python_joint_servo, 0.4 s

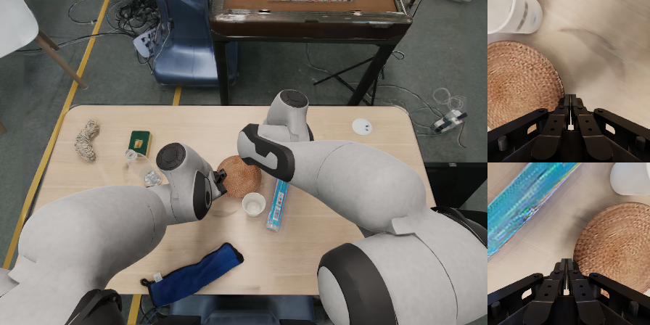R joints 7 35 8 -106 10 138 108, 610 -56 62, -7 18 -98, -55 81 19, 1. L joints -15 19 -3 -137 -27 164 112, 510 96 59, 12 -19 -98, -52 83 -22, 1. Camera 236 -10 891, 40 1 -91, 4 -100 0
right.servo_j([0.130, 0.605, 0.136, -1.844, 0.177, 2.416, 1.880])
right.gripper.move(0.001)
left.servo_j([-0.254, 0.324, -0.046, -2.393, -0.472, 2.861, 1.947])
left.gripper.move(0.001)

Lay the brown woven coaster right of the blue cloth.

right.servo_j([0.141, 0.540, 0.136, -1.872, 0.179, 2.336, 1.923])
right.gripper.move(0.000)
left.servo_j([-0.296, 0.236, -0.010, -2.430, -0.412, 2.800, 1.861])
left.gripper.move(0.000)
